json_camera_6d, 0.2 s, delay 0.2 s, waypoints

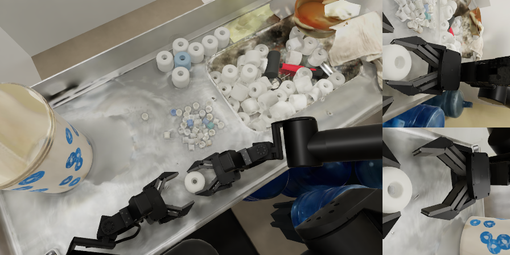R 13 153 701, -83 43 34, -34 -89 30, 56. L -19 166 672, 81 -33 48, 50 82 -28, 79. Camera 880, 0 -33 -94
{"right": {"position": [0.013, 0.153, 0.701], "rotation": [-0.438, -0.133, -0.889, -0.339, -0.891, 0.301], "gripper": 0.056}, "left": {"position": [-0.019, 0.166, 0.672], "rotation": [0.304, -0.468, -0.830, 0.498, 0.821, -0.280], "gripper": 0.079}}

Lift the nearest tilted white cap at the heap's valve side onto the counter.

{"right": {"position": [0.014, 0.156, 0.705], "rotation": [-0.440, -0.135, -0.888, -0.340, -0.890, 0.304], "gripper": 0.040}, "left": {"position": [-0.020, 0.165, 0.673], "rotation": [0.315, -0.473, -0.823, 0.500, 0.820, -0.280], "gripper": 0.080}}
